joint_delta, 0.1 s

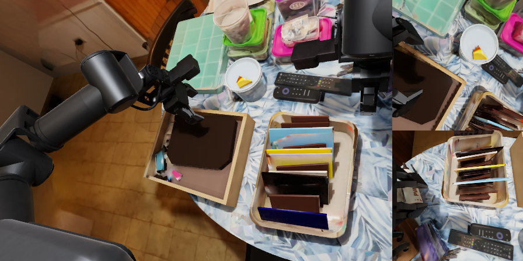R joints -101 -37 119 -98 -45 54 54, 422 -194 161, -23 2 -97, 97 -9 -23, 32. L joints -77 56 -88 -107 43 65 -34, 449 233 146, 9 -19 -98, -91 -41 0, 88. Camera 156 -173 743, 29 53 -79, 16 -85 -51

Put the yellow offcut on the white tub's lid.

R500500500500500500500501 L510564497456498483504501
